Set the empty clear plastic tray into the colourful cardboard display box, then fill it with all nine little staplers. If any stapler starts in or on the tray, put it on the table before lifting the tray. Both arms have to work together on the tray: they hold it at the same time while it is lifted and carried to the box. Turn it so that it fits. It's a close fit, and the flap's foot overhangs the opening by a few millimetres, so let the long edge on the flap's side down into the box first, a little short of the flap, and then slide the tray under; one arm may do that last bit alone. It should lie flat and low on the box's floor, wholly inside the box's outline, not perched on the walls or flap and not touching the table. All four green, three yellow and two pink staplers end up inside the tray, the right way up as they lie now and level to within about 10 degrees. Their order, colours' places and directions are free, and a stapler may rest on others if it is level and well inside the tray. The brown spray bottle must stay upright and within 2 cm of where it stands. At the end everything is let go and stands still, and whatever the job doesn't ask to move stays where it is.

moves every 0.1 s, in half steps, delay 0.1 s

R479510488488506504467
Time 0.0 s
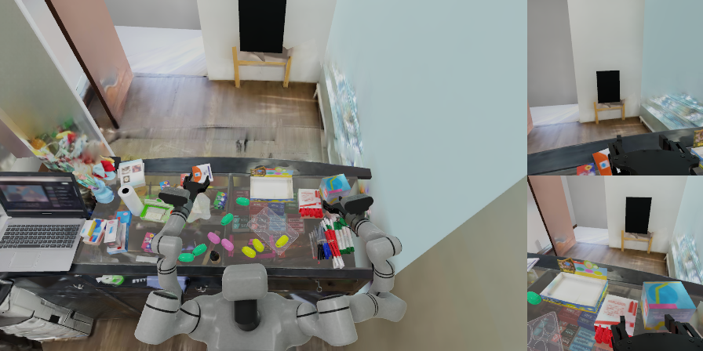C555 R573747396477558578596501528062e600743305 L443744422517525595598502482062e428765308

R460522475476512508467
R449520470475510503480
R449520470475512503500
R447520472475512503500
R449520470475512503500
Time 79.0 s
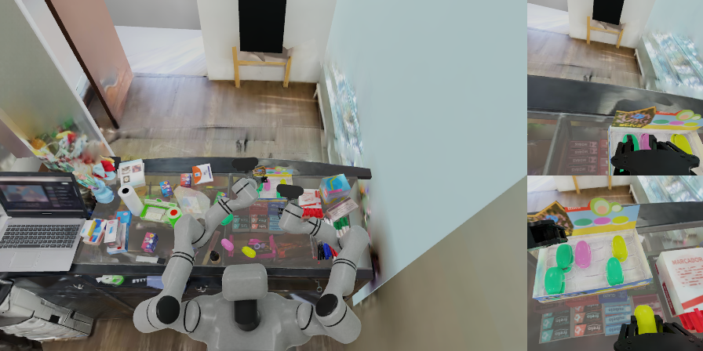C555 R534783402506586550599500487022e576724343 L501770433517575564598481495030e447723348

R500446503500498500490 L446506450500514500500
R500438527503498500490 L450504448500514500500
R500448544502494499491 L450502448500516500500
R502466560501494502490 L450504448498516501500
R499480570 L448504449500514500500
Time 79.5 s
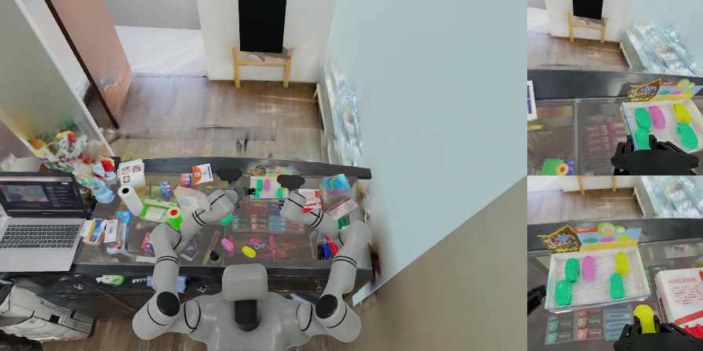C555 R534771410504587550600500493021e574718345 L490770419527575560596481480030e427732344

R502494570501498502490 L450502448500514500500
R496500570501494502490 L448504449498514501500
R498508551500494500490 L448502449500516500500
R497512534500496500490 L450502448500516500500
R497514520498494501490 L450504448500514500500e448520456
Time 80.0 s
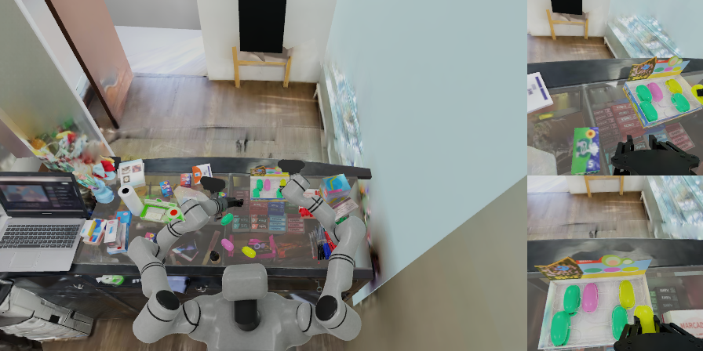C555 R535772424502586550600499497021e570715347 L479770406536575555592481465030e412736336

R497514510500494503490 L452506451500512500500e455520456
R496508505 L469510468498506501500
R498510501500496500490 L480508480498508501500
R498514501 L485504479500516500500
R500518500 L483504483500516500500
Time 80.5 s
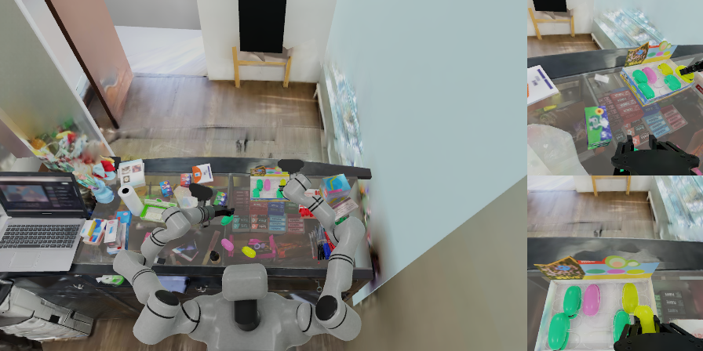C555 R535776426499586550600500502021e570717347 L472771397543575551587482454030e403739328

R500518500 L482506486497514500500
R500516500 L486506488497514500500
R500518500 L485508489500514500500
R498516501 L487508489500514500500
R500516500 L487510489497512500500
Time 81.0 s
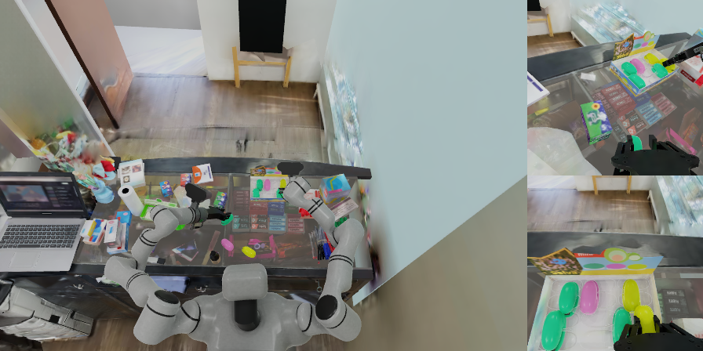C555 R534780426499586550600500502021e570719346 L469772394550575543579482441030e398738324

R501510502 L491506494499506498500
R500504500 L492508496499506498500
L494510492500512500500
L494508495497508500500
L495510496497508500500
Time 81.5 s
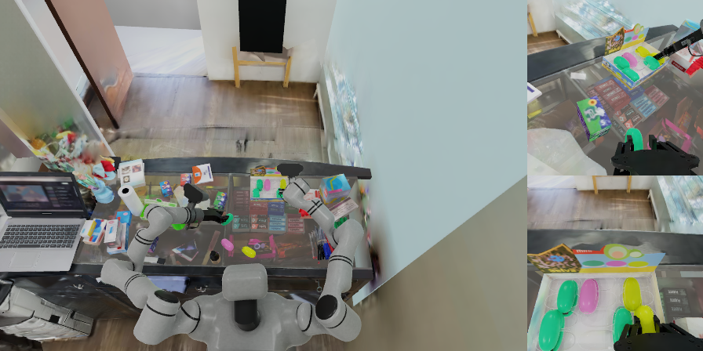C555 R534781426499587550600500502021e570720346 L468774392554575538573481434030e397738323

L496514498500512500500
L498512497500510500500
L499506498
hold
hold
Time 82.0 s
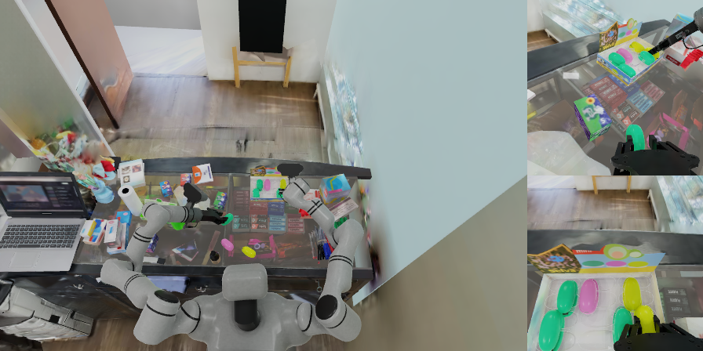C555 R534781426499586550600500502021e570720346 L467775392556575535569482430030e397738323

hold
R500498500500498500514 L503506500500500500512
R500498500500498500509 L507510503500500500512
R501488502500500500505 L508512504499498498508
R501480502 L507510507
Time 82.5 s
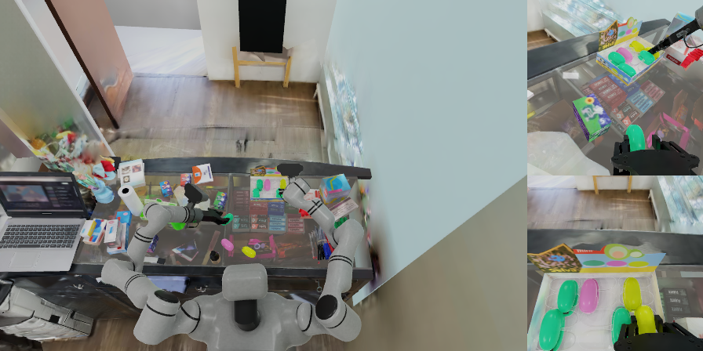C555 R535781426499587550600500502030e570719346 L468777392556575535569481430042e397739323

R501470502 L506510505
R500468500 L508510504
R498474501 L507506503
R498478501 L505506504
R500482500 L504506505
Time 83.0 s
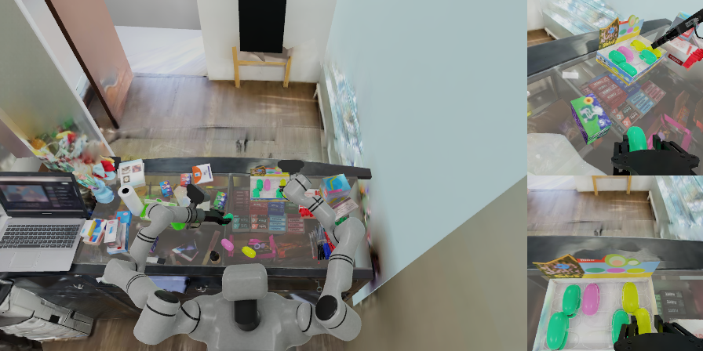C555 R535775426499587550600500502030e570716347 L470779393556575535569481430042e399740323

R498482501 L504506502
R500482500 L504504502
R500484500 L504504502
R501490502 L505506504
L506508505
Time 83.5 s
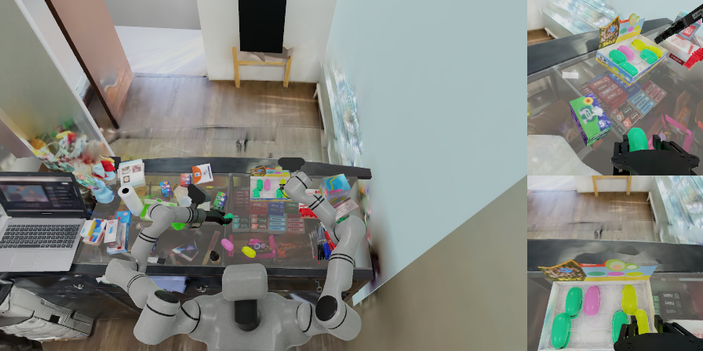C555 R535772426499586550600500502030e570714347 L470780394556575535569481430042e399741323

L505506504
hold
hold
hold
hold
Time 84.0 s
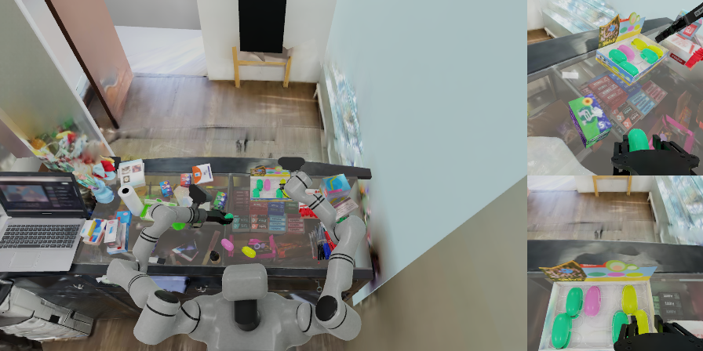C555 R535771426499586550600500502030e570714347 L471781394556575535569481430042e400741323

hold
R512480506503502500500 L500500500501500502470
R527460513506502501500 L500500500501500502470
R533448518507502500500 L503472500500498500481
R535450517507504500500 L501446502500494500491
R524464512507504500500 L518440514503490500492
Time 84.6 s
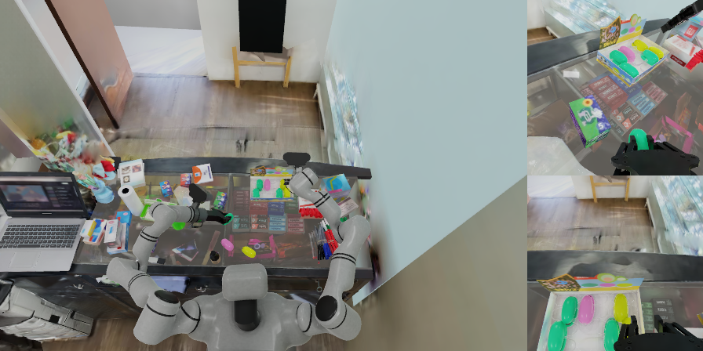C555 R540762429500584554600500500030e573711347 L471776394555575536571480432021e401739326

R516476508504504499500 L531452522501486502492
R512484506504504499500 L546468529502484503490
R512484506507504500500 L555480534502484503490
R509488506507504500500 L562488534503484500490
R511490505506504501500 L560494535502484499490
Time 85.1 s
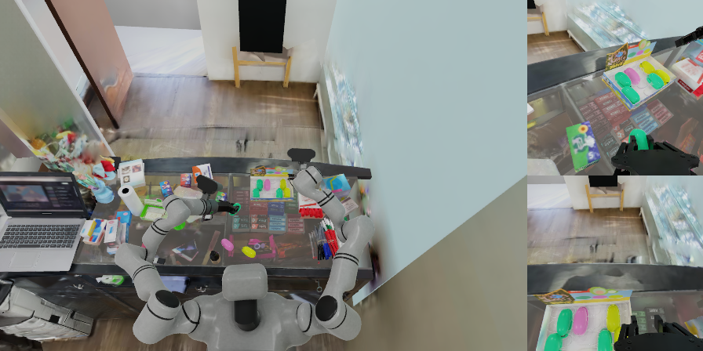C555 R543757431502581558600500497030e575709346 L482769402547576545582481446020e409734335

R511490505506504501500 L562496534502484499490
R512488506507504500500 L560496535501482502490
R512488506506504498500 L563496536501484502490
R512490506506504498500 L562498534502484499490
R512494506507504500500 L562498534502482499490
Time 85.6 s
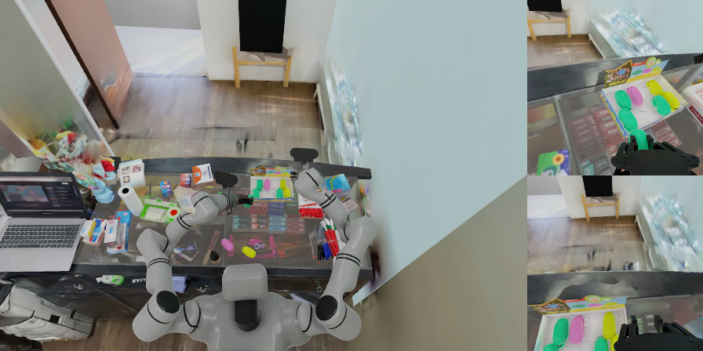C555 R546754432504578562600500494030e577709345 L496769412539575553590481461020e425732344

R512500503506504501500 L562498534500482500490
R508502501 L565498535501484502490
R504502502 L562500534501484502490
L560504531500484500490
L554508530500484500490
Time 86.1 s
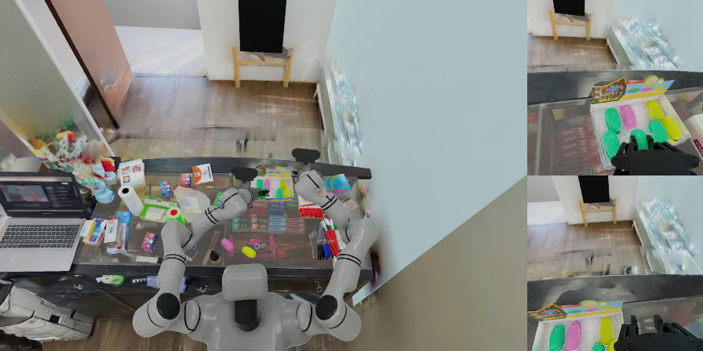C555 R547754433505577564600501492030e578710345 L510769422529575559595481477020e442727347

L536506516501490502490
L523506508501490502490
L515510511500484500490
L513514508500482500490
L511514502501482502490
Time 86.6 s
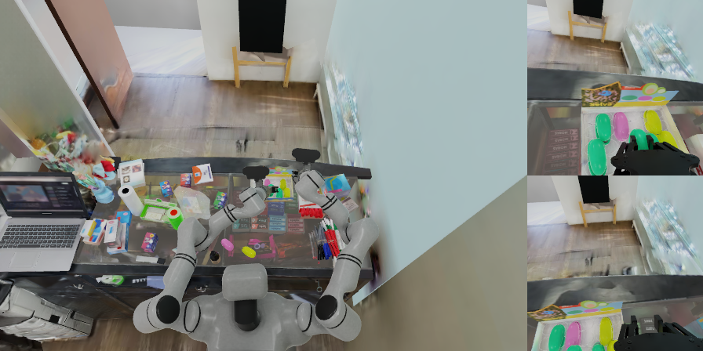C555 R547754433505576564600500492030e578710345 L516772426520575562598481491020e454724347

L507514500501482502490
L503514498500484500490
L502516499500492500490
L500516500
L500514500e492496503
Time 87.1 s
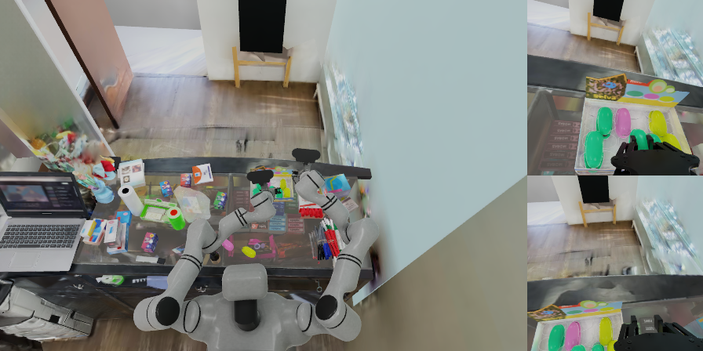C555 R547754433505576564600500492030e578710345 L517776426514575564598481501020e460723345

L496516501e491494504
L496506505
L495508504
L498512501
L500510500
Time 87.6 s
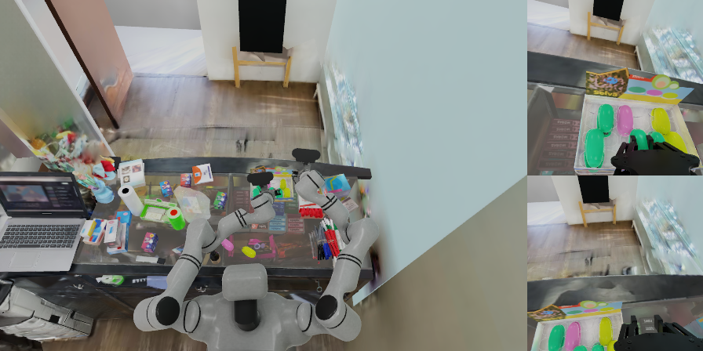C555 R547754433505576564600500492030e578710345 L517779426514575564598481501020e459723346

L500504500
hold
hold
hold
R485506476497494500500 L498500501501500502514
R470510455494488502500 L498498501500500500511
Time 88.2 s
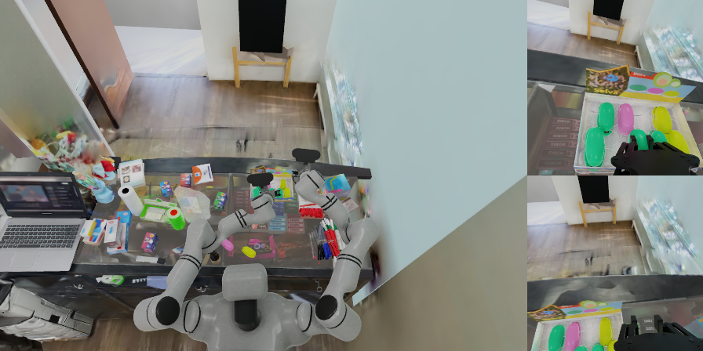C555 R546755431504577564600500493030e578710344 L517779426513575564598481501023e458724346

R463512445492486503500 L495476494501510502507
R467510445492486503500 L491454487501522502500
R464512444491484501500 L475458476503530500500
R466510446494486502500 L460472465504534502500
R464510444494486502500 L451490456502534503500
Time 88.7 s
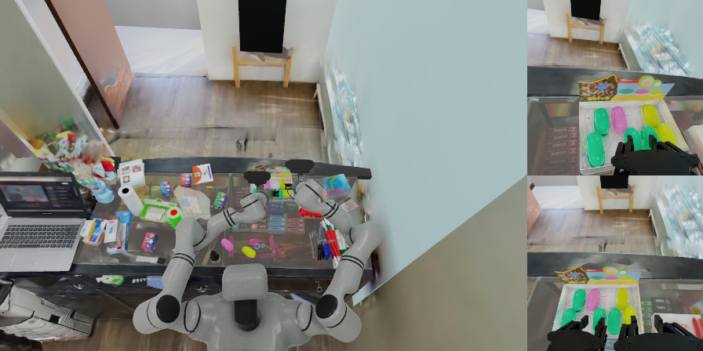C555 R536758417494581558600503507030e581712343 L514772420527574561596483479030e446726347

R464512444492486503500 L451496456502534503500
R464512444492486503500 L453500455502534503500
R463512443494484502500 L454500457502534503500
R462512444494484502500 L454500457502534503500
R463512445495486504500 L454500457501534502500
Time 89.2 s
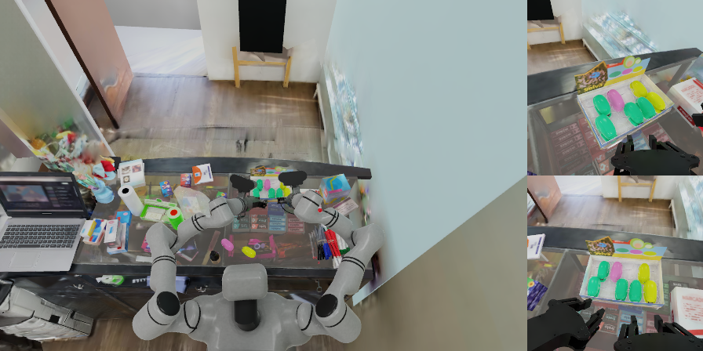C555 R527761402485584552598505520030e583714342 L504771407543574551584488446030e424730344

R462512444495486504500 L455500456501534502500
R463514443494484502500 L454500457504532502500
R462512444495484504500 L454500454502532503500
R462512444495484504500e490522500 L454500454502534503500
R463512443495484504500e488524501 L455500456502534503500
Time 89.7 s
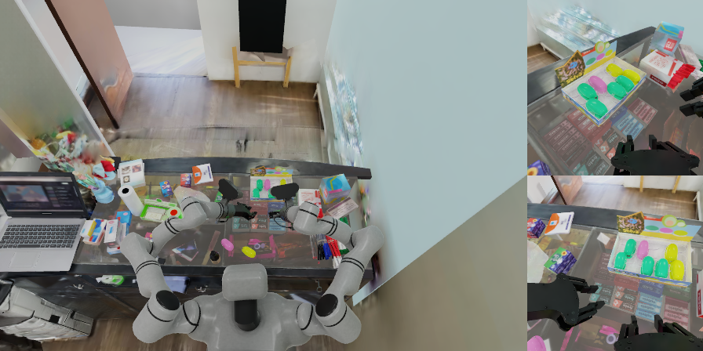C555 R517765388476586545594509532030e582718341 L495771394557574535560492420030e407730337

R462514441497482502500 L455502456500532503500
R462512444497482502500 L454502454500532503500
R462512444497484502500 L454502454501534504500
R463514443498484501500 L454504454501534504500
R462514441498482501500 L457502455500534503500
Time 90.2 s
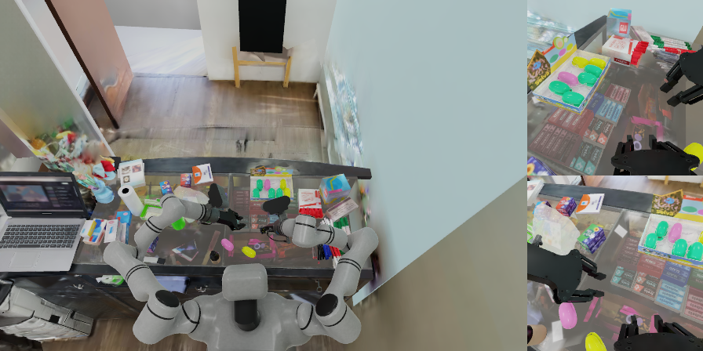C555 R508768373468586539588512545030e579722342 L485771381563576516530496405030e399728332

R462512444498482501500 L457504455500534503500
R465512449500484500500 L461504457500530503500
R476508468500490500500 L476504473500518503500
R486504481500488500500 L484502485500520503500
R488504484501484502500 L485502483502532503500
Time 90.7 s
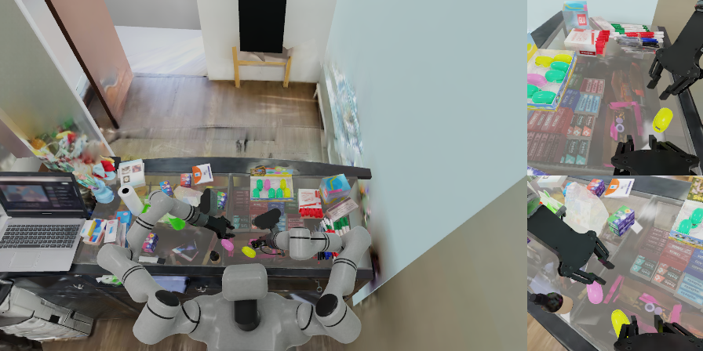C555 R500771363463587534582513556030e576725342 L477772372564577500503498400030e397726331

R489506481501484502500 L488502484501536504500
R491506484500484500500 L491502484501536504500
R491508484500484500500 L492502486501536502500
R493508487500486500500 L492502486501536502500
R493508487502484499500 L495504486501536504500
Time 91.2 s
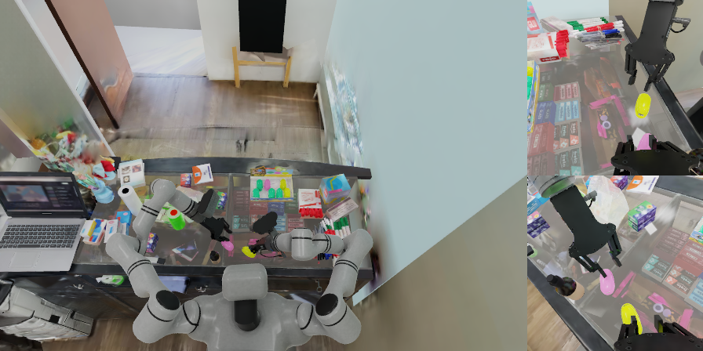C555 R498772359458586529573513567030e578727341 L473773368558579481470500405030e404722338

R492510489502484499500 L495504486501536504500
R497506492500492500500 L498502494500520503500
R497506492500492500500 L499504496500518503500
R495508494503488500500 L494508492502530503500
R498508494502490499500 L498504494501522502500
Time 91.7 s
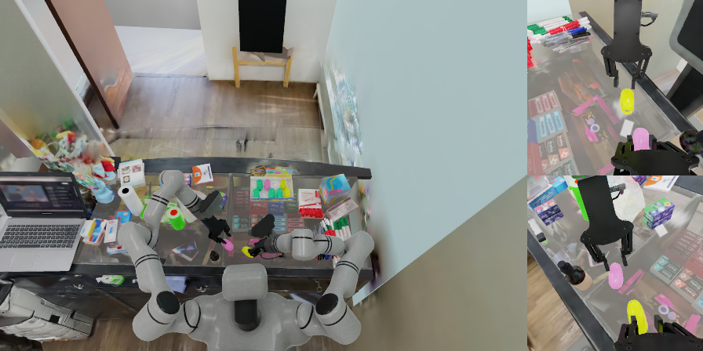C555 R496774357455586525565511575030e579728340 L472775366549581468445500416030e413718344

R499508496502490499500 L501506494500522503500
R496512495502488499500 L496512495501530504500
R498510497500492500500 L502506496500522503500
R500504500 L506500498500508500500
hold
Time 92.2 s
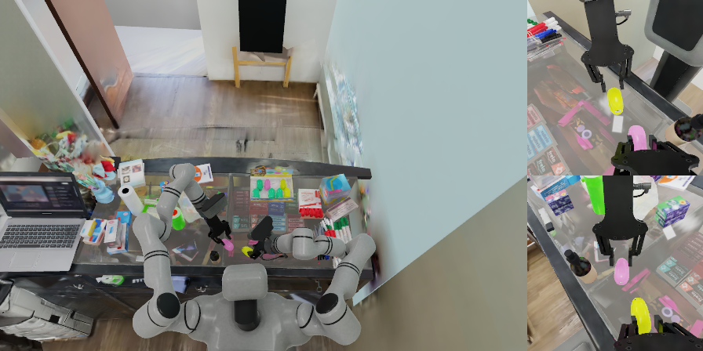C555 R496777356454586523559510580030e581730338 L471777365542582461432500427030e422714349

hold
hold
hold
R497502502500496500511
R491506504500494500511
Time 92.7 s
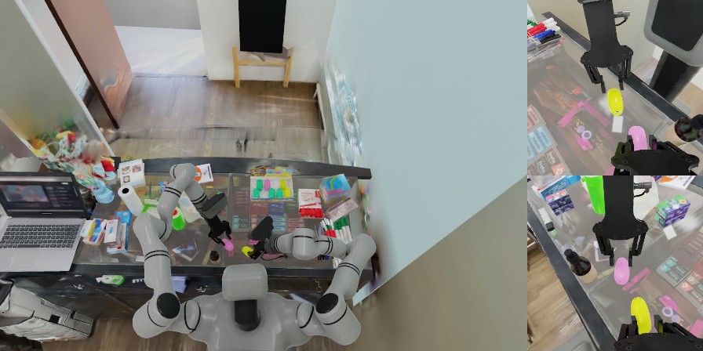C555 R496777356454586522558510581034e581730338 L471777365542582461432500427030e422714349

R491510504500494500507
R490512503500492500500
R491512501
R491512501500496500500
R496508501
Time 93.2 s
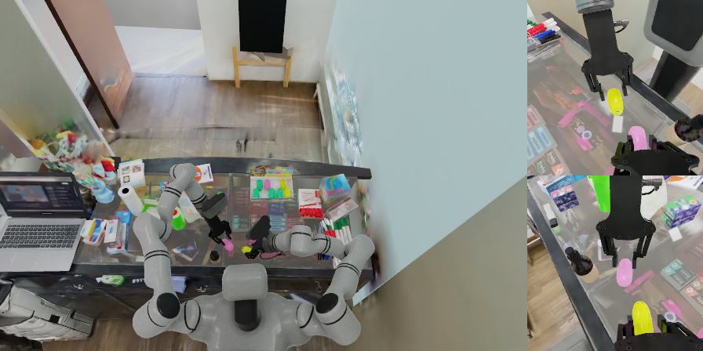C555 R494779357453586520553510584040e580731338 L472777365542582461431500427030e422714349

R496508501
R494510502
R496508501
R496508501
R494512502
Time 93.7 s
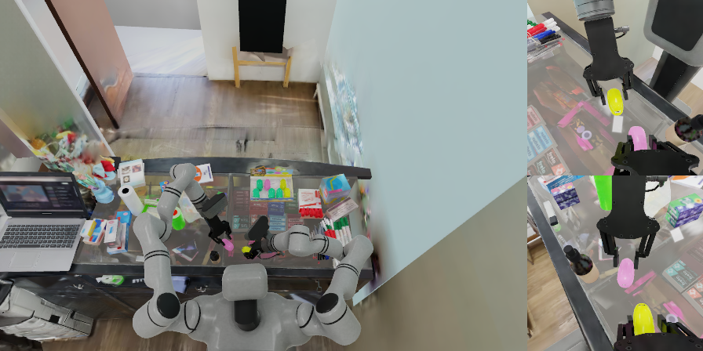C555 R493781358453586520553510584040e580733337 L472777365542582461431500427030e422714349

R494508499
R497502500
hold
hold
hold
R499500498500500500471
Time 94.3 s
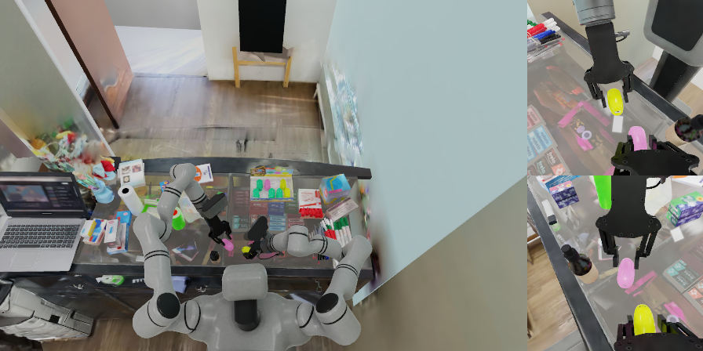C555 R492782358453586520553510584040e579733337 L472777365542582461431500427030e422714349

R499500498500500500471
R500500500500500500482
R500500500500500500490
R500500500500500500490
R500500500500500500491
R500474500500502500490
R500448503500506500490
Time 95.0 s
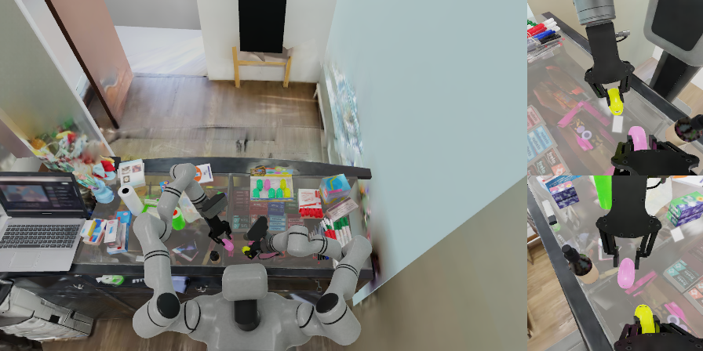C555 R492781358453586519554511583021e579732338 L472777365542582461431500427030e422714349

R506442525502510499490
R515452541502514499490
R523470555500518500490
R525484561500518500490
R525492566500518500490
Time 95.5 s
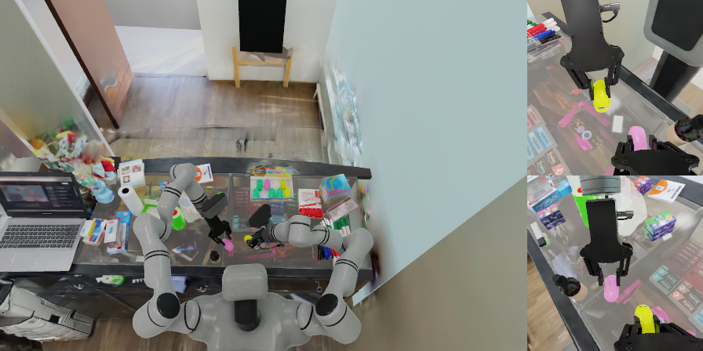C555 R496771368456586525564511576021e578725342 L472777365542582461431500427030e422714349

R524494567500518500490
R525496566500520500490
R523496565503518500490
R523498565503518500490
R523498565500518500490
